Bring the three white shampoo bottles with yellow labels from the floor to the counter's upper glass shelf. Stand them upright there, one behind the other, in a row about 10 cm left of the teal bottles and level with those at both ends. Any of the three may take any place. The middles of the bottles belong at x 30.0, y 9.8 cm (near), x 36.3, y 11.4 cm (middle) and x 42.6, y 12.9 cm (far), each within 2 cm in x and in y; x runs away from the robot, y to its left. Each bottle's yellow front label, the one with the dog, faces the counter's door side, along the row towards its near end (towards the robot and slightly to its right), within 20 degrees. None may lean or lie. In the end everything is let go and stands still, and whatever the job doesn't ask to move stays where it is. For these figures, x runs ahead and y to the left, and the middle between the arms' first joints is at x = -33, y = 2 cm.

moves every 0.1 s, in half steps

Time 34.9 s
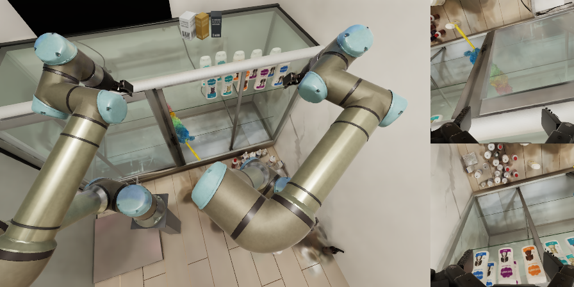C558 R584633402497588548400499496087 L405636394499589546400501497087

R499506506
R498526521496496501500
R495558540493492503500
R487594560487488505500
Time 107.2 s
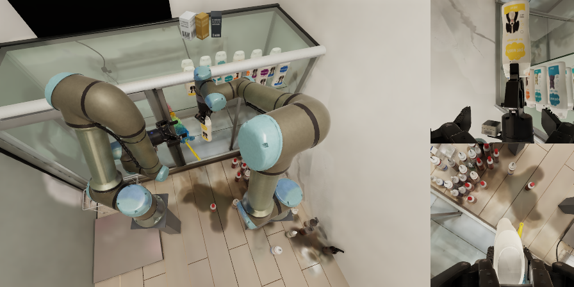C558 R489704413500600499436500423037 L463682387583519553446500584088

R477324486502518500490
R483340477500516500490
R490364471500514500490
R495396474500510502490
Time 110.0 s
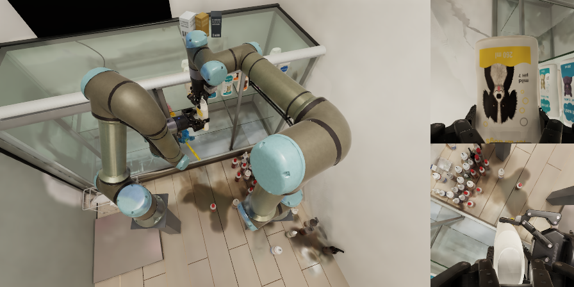C558 R485666407500600500426500432037 L490686410583519553446500584070

R500500500500500500519
R500500500500500498519
R500488500500500498519
R500476500500500498512
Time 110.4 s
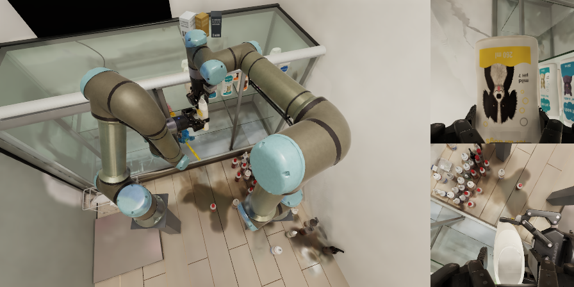C558 R485665407500600500426500432055 L490685410583519553446500584070

R500468500
R500468500
R500468498
R502468498
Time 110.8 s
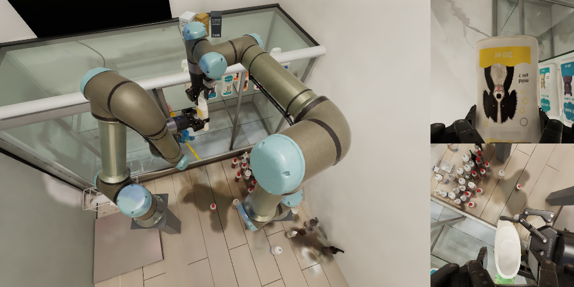C558 R485659407500600500426500432055 L490685410583519553446500584070

R502468498
R502470500
R500482500
R500494500
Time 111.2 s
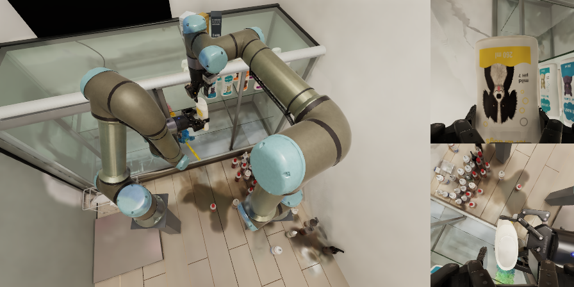C558 R485655407500600500426500432055 L490686410583519553446500584070

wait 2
L500502508500498500490
L497504527500490500490
L492506554498478500490
L484510576498466502490
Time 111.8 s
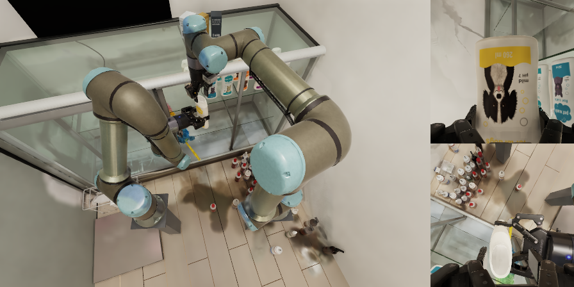C558 R485655407500600500426500432055 L489686416578520560439500579070

L477510592498458502490
L468510598498454502490
L460506599498450500490
L455504592500448500490
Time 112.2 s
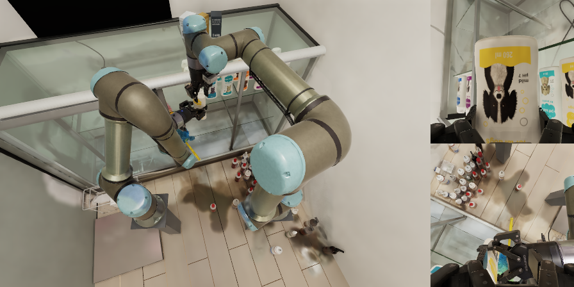C558 R485655407500600500426500432055 L483687433556521580418500558070

L452500580502450500490
L453498564502454500490
L457496549502460500490
L466496535502470500490
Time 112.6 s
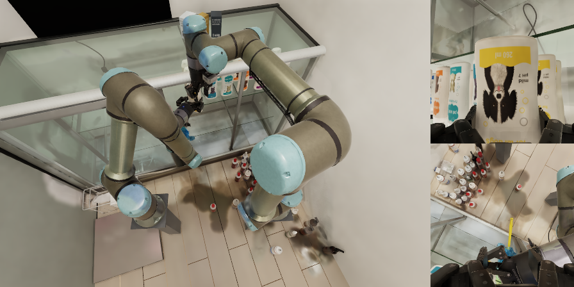C558 R485655407500600500426500432055 L475687445532520593405500533070

L478498521502482500490
L492500510502492500490
hold
hold
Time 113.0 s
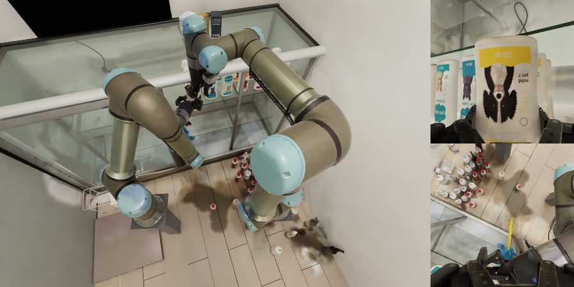C558 R485655407500600500426500432055 L473687446527519595404500527070

hold
hold
L496502513500494500490
L489504539498482500490
L482506567498468500490
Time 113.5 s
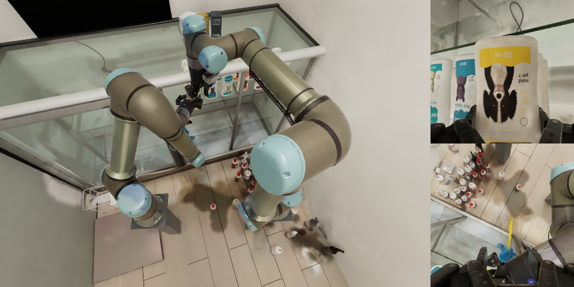C558 R485655407500600500426500432055 L472687449523519595403500523070

L478504578500458500490
L479500569502460500490
L486498545500470500490
L494500522500486500490
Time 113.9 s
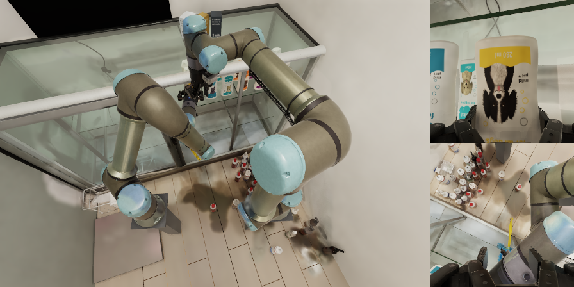C558 R485655407500600500426500432055 L468687462498519598400500498070

L499502504
hold
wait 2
L507506507
L515512513
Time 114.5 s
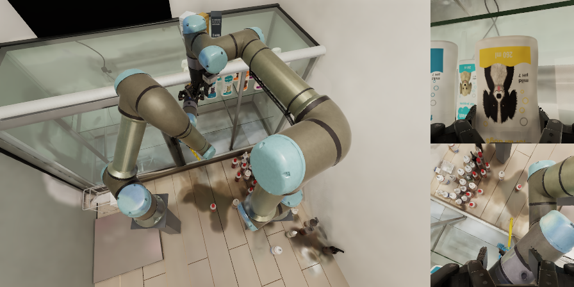C558 R485655407500600500426500432055 L468687462497519598400500497070

L518514517
L510512510
L503510504
L500506500
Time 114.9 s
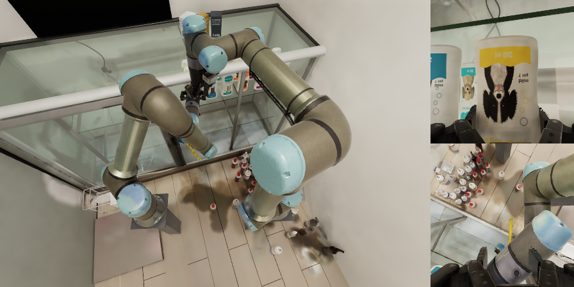C558 R485655407500600500426500432055 L471690464497519598400500497070

hold
L500500500500500500514
L500502500500500500513
L500502500500500500513
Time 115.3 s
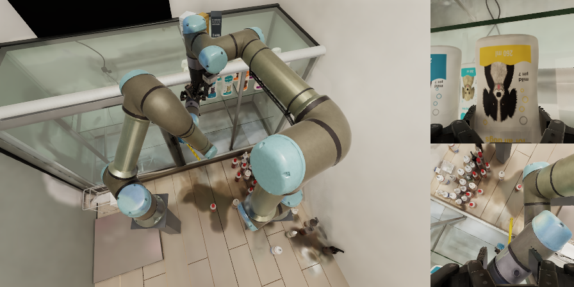C558 R485655407500600500426500432055 L470690464497519598400500497079

L500502500500500500510
L500494490
L500488480500500500505
L501482471500500500505
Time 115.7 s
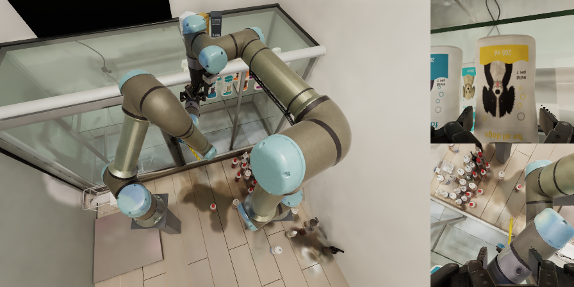C558 R485655407500600500426500432055 L470689462497519598400500497085

L501482471500500500505
L503482471
L503480471
L501480471
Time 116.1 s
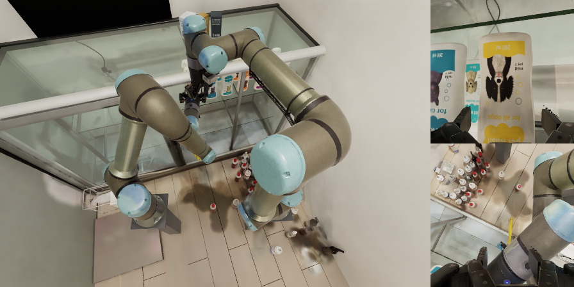C558 R485655407500600500426500432055 L471686457497519598400499497088

L500484478
L500492488
L501498496
hold
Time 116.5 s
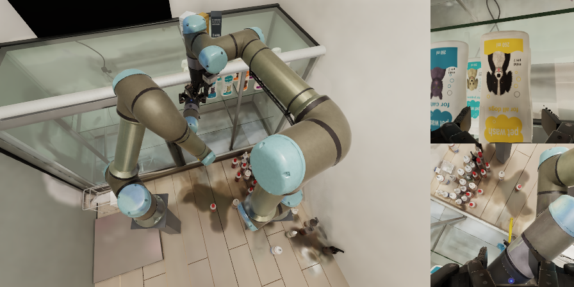C558 R485655407500600500426500432055 L471684455497519598400500497088

hold
L501500496500504498500
L503506485498514498500
L508508468498528498500
L511508449498538500500
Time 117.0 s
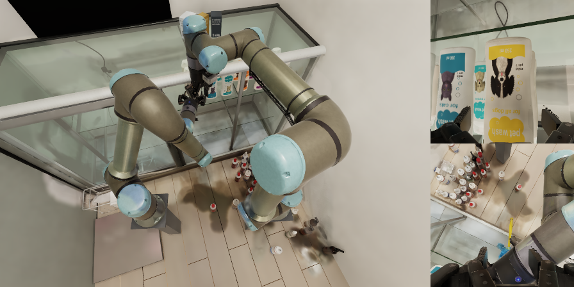C558 R485655407500600500426500432055 L472686452505520598400500506088

L513504432500544500500
L513500420500546500500
L512494416502544500500
L510490425502536500500
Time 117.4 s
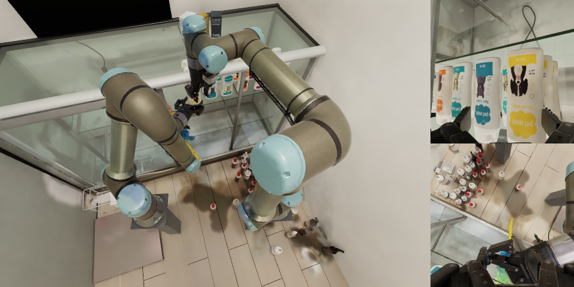C558 R485655407500600500426500432055 L475686437536520591407500536088

L507492450502524500500
L502496477502510500500
L499498494
hold
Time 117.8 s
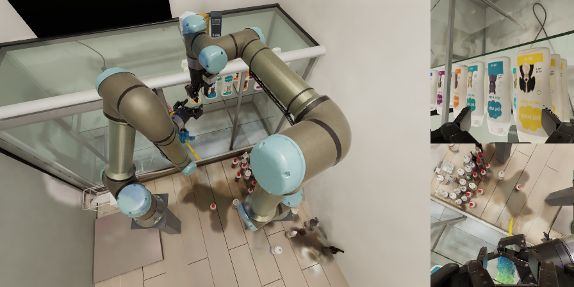C558 R485655407500600500426500432055 L475685432542519589410500543088

hold
hold
hold
hold
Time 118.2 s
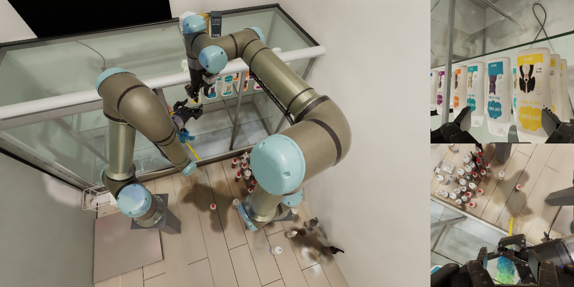C558 R485655407500600500426500432055 L475685432542519589410500543088

hold
hold
hold
hold
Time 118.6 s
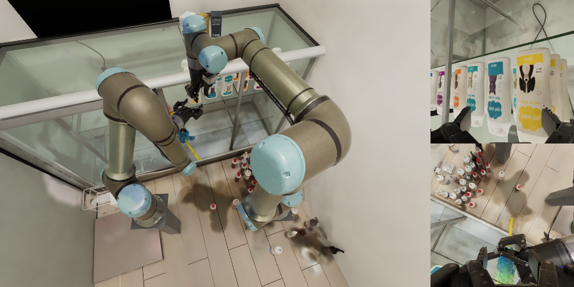C558 R485655407500600500426500432055 L475685432542519589410500543088

hold
hold
hold
hold
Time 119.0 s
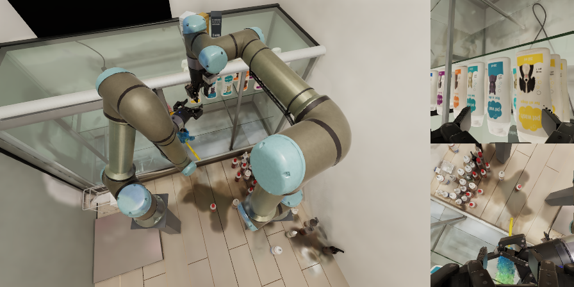C558 R485655407500600500426500432055 L475685432542519589410500543088

done
